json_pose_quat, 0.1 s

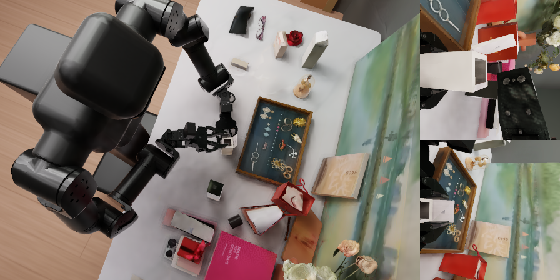R 286 113 171, 88 43 -20, 44 -90 1, 34. L 298 117 59, 42 -88 -24, -90 -43 -2, 43. Camera 341 -170 1198, -10 24 -96, 92 39 0
{"right": {"position": [0.286, 0.113, 0.171], "rotation": [0.137, -0.754, -0.178, -0.617], "gripper": 0.034}, "left": {"position": [0.298, 0.117, 0.059], "rotation": [0.324, 0.662, -0.425, 0.525], "gripper": 0.043}}

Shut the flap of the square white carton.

{"right": {"position": [0.292, 0.114, 0.181], "rotation": [0.128, -0.796, -0.185, -0.562], "gripper": 0.024}, "left": {"position": [0.297, 0.117, 0.059], "gripper": 0.000}}
